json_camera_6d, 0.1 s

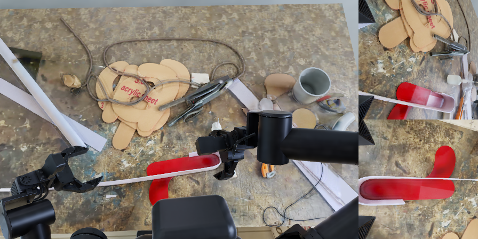R 106 136 1055, -32 38 87, -18 -92 34, 103. L -275 147 1077, 67 -18 72, 52 81 -28, 103. Camera 1168, -1 -35 -94
{"right": {"position": [0.106, 0.136, 1.055], "rotation": [-0.930, 0.044, -0.365, -0.176, -0.924, 0.339], "gripper": 0.103}, "left": {"position": [-0.275, 0.147, 1.077], "rotation": [0.537, -0.560, -0.631, 0.516, 0.810, -0.279], "gripper": 0.103}}

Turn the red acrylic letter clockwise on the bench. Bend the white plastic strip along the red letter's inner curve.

{"right": {"position": [0.106, 0.136, 1.055], "rotation": [-0.930, 0.045, -0.366, -0.178, -0.923, 0.340], "gripper": 0.103}, "left": {"position": [-0.204, 0.182, 1.112], "rotation": [0.558, -0.461, -0.690, 0.320, 0.887, -0.333], "gripper": 0.103}}
